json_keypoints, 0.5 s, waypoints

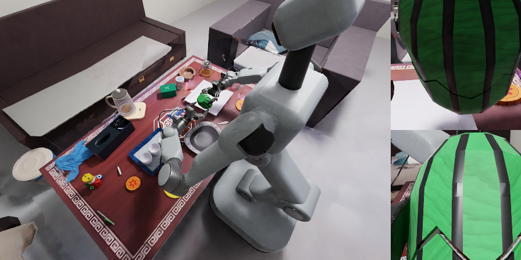R 393 -63 266, 2 100 0, 100 -2 -5, 80. L 392 -63 224, -3 -100 -1, -100 3 5, 98. Camera -49 535 1035, 36 -43 -83, -76 -65 0
{"right": {"points": [389.9, -182.6, 266.0, 342.5, -61.5, 268.5, 442.6, -63.7, 263.3]}, "left": {"points": [395.5, 56.7, 224.3, 333.0, -61.6, 226.8, 451.1, -64.9, 220.3]}}

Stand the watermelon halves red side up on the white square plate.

{"right": {"points": [390.1, -182.6, 266.4, 351.1, -61.7, 268.2, 434.4, -63.6, 263.9]}, "left": {"points": [395.1, 27.9, 224.1, 332.5, -90.5, 226.8, 451.4, -93.6, 220.1]}}
